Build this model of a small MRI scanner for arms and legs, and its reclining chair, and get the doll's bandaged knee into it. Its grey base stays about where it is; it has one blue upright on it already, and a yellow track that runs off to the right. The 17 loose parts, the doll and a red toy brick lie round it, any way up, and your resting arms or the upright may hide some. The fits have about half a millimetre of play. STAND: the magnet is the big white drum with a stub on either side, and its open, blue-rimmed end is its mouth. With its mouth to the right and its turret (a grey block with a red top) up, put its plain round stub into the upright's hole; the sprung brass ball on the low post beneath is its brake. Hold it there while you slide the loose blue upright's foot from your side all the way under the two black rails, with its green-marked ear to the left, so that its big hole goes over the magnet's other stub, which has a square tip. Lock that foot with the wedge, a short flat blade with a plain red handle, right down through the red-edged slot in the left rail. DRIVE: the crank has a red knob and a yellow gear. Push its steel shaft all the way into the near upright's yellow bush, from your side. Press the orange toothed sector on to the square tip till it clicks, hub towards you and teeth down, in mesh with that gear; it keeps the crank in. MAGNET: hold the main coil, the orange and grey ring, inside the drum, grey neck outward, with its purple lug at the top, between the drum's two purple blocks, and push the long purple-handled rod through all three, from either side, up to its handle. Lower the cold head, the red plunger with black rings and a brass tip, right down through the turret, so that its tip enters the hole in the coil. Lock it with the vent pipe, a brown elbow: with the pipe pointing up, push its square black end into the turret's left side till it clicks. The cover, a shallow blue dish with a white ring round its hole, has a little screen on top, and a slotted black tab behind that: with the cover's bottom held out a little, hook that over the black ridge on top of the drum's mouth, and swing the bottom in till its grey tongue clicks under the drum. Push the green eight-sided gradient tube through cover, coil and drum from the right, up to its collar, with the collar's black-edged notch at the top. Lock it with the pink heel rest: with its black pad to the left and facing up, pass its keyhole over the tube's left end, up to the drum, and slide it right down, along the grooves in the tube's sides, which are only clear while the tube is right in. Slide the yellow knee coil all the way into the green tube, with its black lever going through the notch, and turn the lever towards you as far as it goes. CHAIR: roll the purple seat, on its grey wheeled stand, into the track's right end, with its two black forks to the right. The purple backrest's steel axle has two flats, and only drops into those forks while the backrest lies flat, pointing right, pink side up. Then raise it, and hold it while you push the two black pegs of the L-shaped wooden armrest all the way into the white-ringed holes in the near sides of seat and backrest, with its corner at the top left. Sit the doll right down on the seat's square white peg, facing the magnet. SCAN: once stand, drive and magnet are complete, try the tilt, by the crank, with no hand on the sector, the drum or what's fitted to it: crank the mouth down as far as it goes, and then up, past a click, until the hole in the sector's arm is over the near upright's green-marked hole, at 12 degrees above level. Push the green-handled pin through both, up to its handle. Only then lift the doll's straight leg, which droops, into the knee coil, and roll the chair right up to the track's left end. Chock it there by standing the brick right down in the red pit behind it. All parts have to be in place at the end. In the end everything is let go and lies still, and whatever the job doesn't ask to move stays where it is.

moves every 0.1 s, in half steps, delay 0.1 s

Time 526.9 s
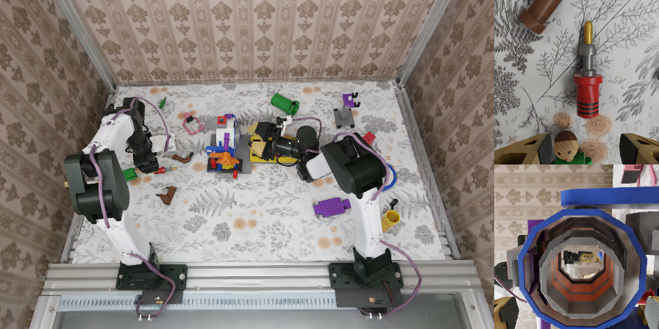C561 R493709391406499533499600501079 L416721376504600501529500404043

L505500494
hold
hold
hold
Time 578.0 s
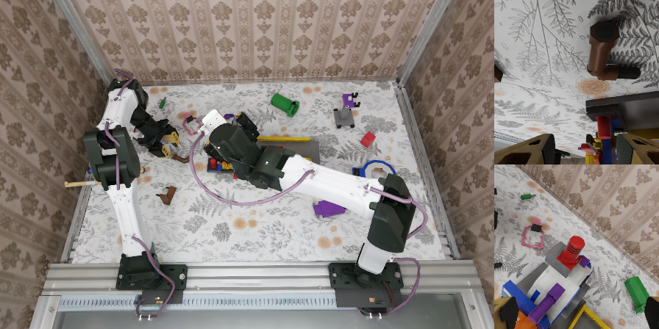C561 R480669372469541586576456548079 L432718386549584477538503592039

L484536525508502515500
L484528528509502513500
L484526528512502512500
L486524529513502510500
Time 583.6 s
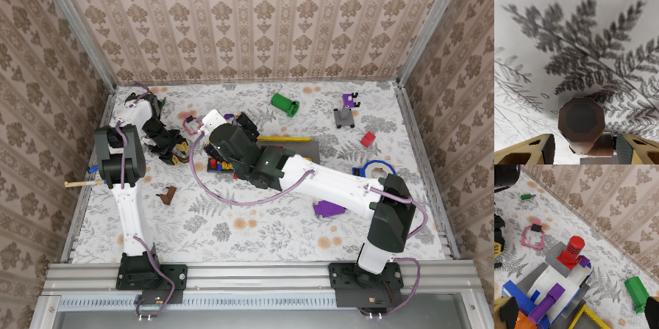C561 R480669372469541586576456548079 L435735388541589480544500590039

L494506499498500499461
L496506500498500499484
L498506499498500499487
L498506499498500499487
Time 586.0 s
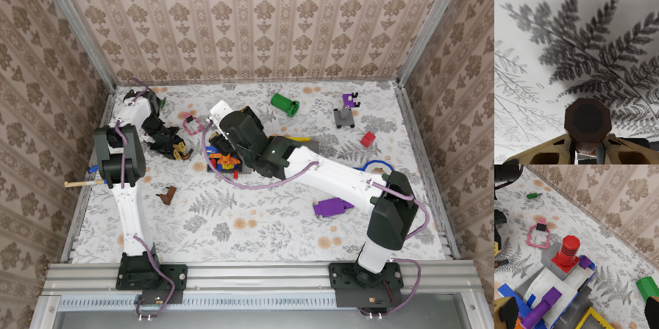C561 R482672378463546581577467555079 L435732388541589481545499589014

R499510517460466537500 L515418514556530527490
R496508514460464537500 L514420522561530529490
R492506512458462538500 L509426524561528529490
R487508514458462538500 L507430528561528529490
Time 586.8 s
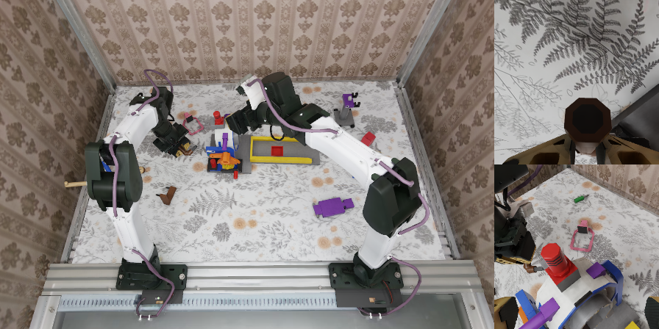C561 R488675391431551550565514575079 L439720387520598510570479568014

R490518515454460536500 L509416537569526528490
R491514514455460538500 L509416537571526527490
R493514510453460538500 L510412540571526527490
R496518509453462538500 L509408542574526526490
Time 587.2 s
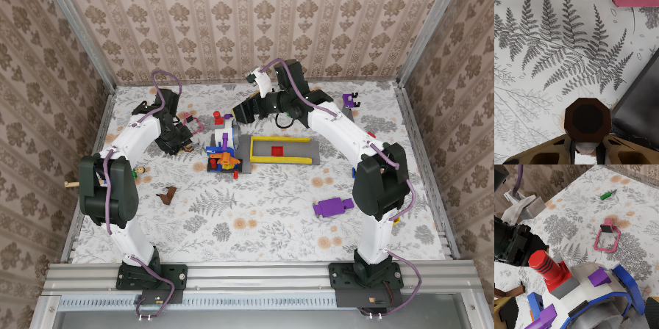C561 R489678398417546531550538578079 L441714388512595528581474552014

R498518510452462535500 L510404545572526525490
R501516507452462535500 L511402543572524525490
R502514505456464532500 L511402543571522523490
R504514500459468529500 L511402538568522521490
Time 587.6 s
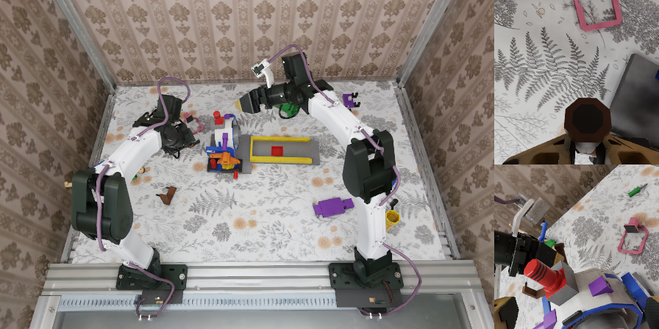C561 R489681404407535510530560574079 L443709389508587549591474531014

R501510489468476520500 L511402536567518518490
R500506482475482515500 L511400536565518517490
R498504481482486509500 L511402532562516514490
R500504487486488507500 L511400532558514512490
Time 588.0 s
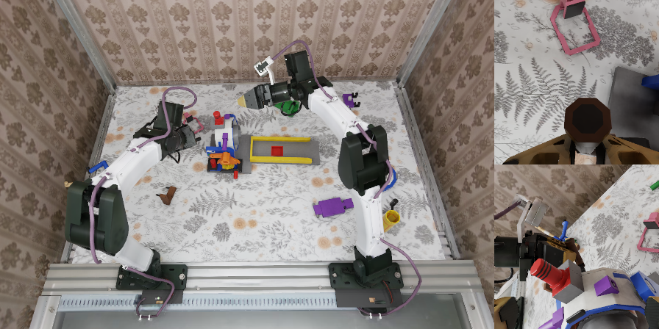C561 R490681404404529501521568571079 L444706391507580560596478518014

R501506489488490506500 L510402529557512510490
R500510491488492506500 L511402528556510509490
R501516494489494504500 L511406523554510508490
R502516496491496500500 L509404522552508507490
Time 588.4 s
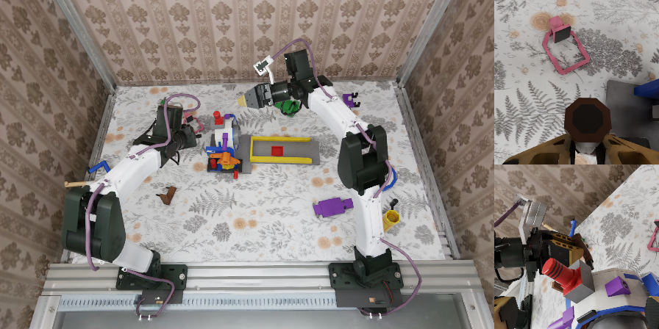C561 R489680403403526497517570569079 L445703392508571570598482507014

R503514499494498499500 L510404520550508506490
R503504499 L510404520549506503490
R502494501 L509406518547506503490
R500490500 L508408515547506503490
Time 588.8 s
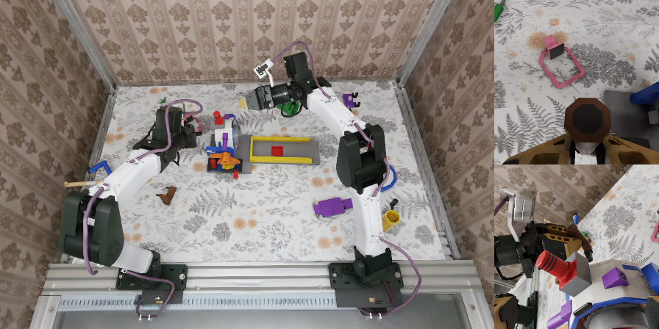C561 R490683403404526495517573566079 L446701393509566574599486501014

R500492500 L516410512542504500490
R500492500 L522412510538500498490
R500494500 L526414510537498497490
R500494500 L522416510536496495490
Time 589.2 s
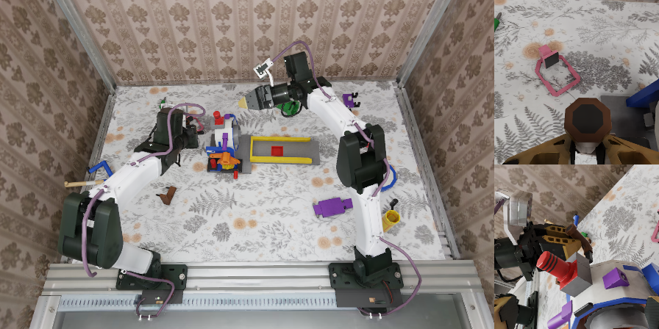C561 R490683403404526495516573566079 L448699394511563577599488496014

R500494500 L516416512534496494490
R500494500 L516418512532494493490
R500494500 L516418512532494493490
R500494500 L514418513533494491490
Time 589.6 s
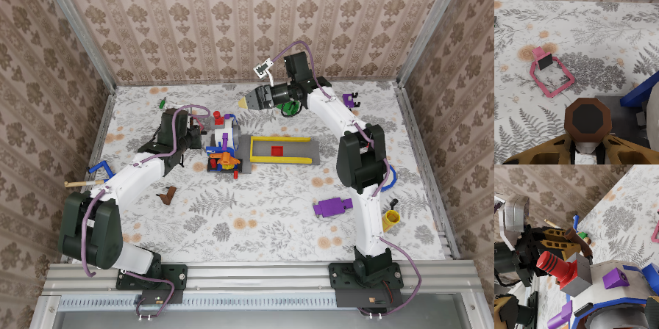C561 R490683403404526495516573566079 L451699393510562577599490495014

R500494500 L508418515531494490490
R500494500 L506418516531494490490
R500494500 L506418516531494490490
R500496500 L506418516531494490490
L506418516531494490490
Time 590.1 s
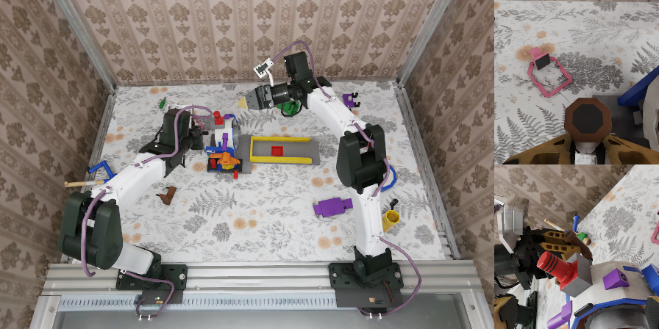C561 R490683403404526495516573567079 L451699393510562578599491494014

L506420516529494490490
L504430515527496491490
L503454512520496492490
L504476511511498496490
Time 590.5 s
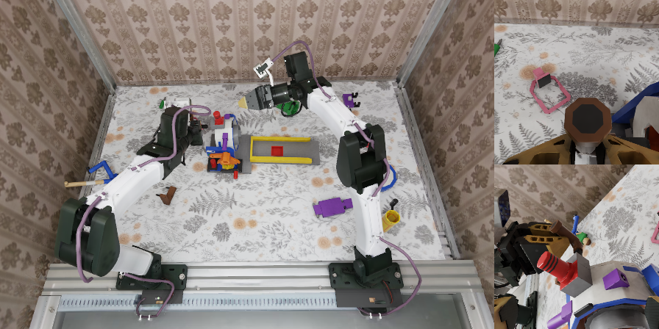C561 R490683403404526495516573567079 L452691394510553584599488496014

L504492506
hold
hold
hold
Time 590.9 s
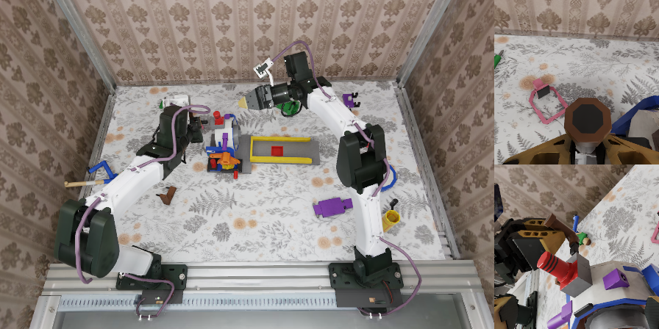C561 R490683403404526495516573567079 L452689395510550586599487496014

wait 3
L500504500
L500506500
L500506500
L500506500
L501512498
L499518497
L499518497
L499518497
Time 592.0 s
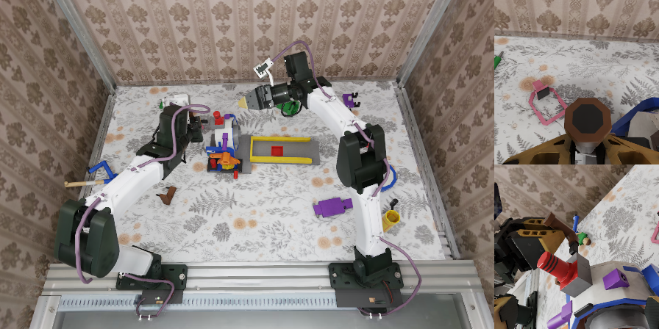C561 R490683403404526495516573567079 L452688395510550586599487496014

L499520497
L499520497
L500522496
L498522495493502501490
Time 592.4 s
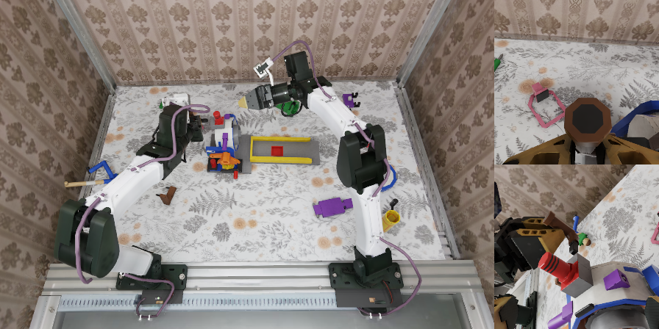C561 R490682403404526495516572567079 L452688396510549587599487496014

L498520495493502501490
L499512497
L499512497
L499512497
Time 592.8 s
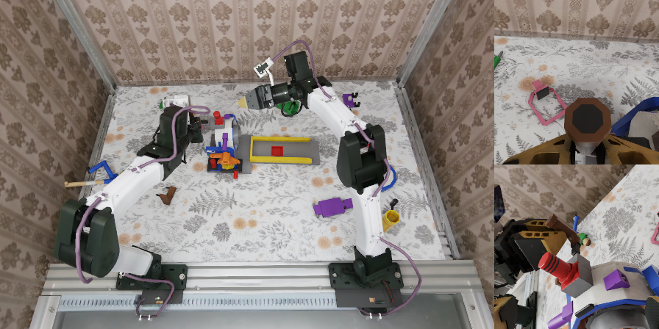C561 R490682403404526495516572567079 L452689395510549586599487496014

L499510497
L502508496
L502506496
L500506496
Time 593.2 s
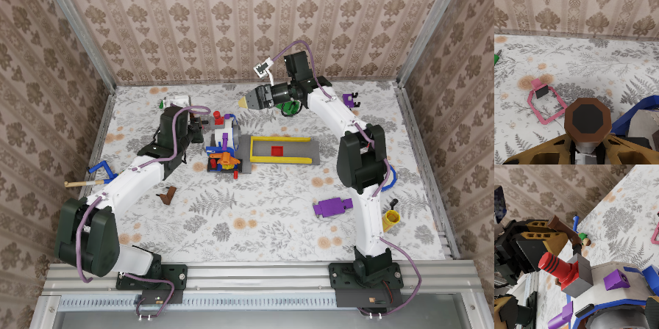C561 R490682403404526495516572567079 L452689395511550586599487495014

L499504497
hold
hold
hold
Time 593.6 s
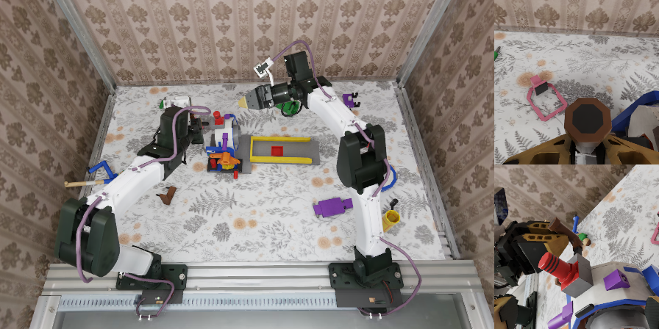C561 R490682403404526495516572567079 L452690395511551585599487495014

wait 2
L502496501
L503496499503498499490
L505494498
L505492498
L505490498
L505488498504496500490
L505490498
L503490499
L500490500504496500490
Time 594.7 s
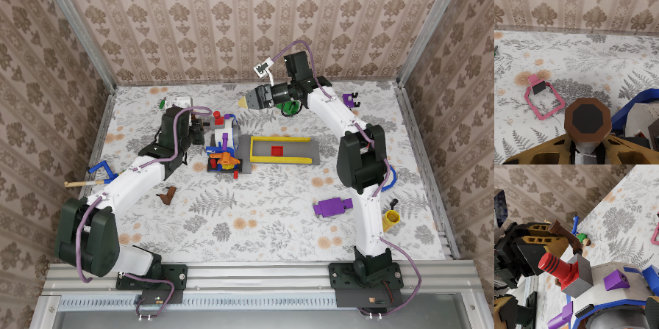C561 R490682403404526495516572567079 L453690394512551585599487494014

L498490499504494500490
L498490499504494500490
L497490501
L497490501
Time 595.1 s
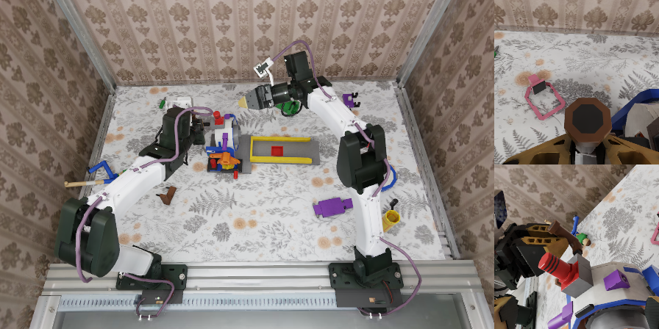C561 R490682403404526495516572567079 L454690394510551585599487495014

L497490501
L500490500
L502492501
L502492501
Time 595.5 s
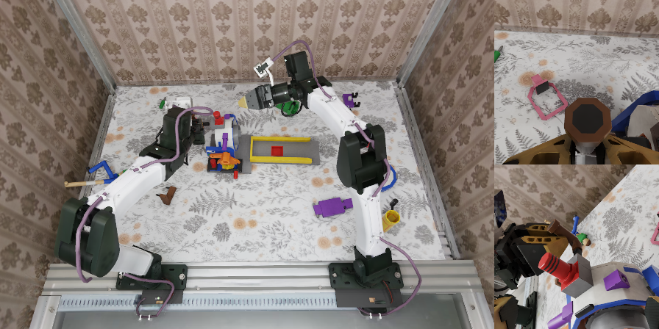C561 R490682403404526495516572567079 L453690394509551586599488497014

L502492501
L500492500
L500492500
L500492500
L500492500
L500494500
L500494500
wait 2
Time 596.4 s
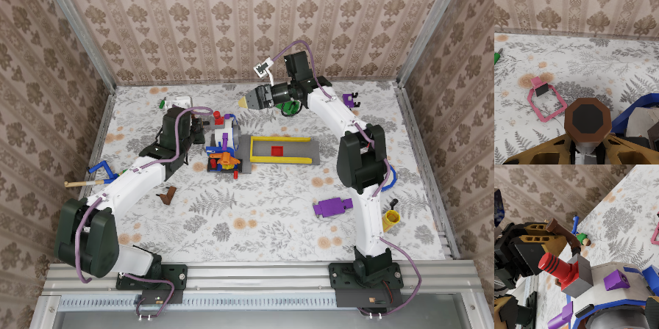C561 R490682403404526495516572567079 L453689394509550586599487497014

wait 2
L503500499
L505500498498502499490
L507500499
L508500497496504500490
L508500497
L508500497
L508500497
L508500497
L507498499
L504496500
L504494502
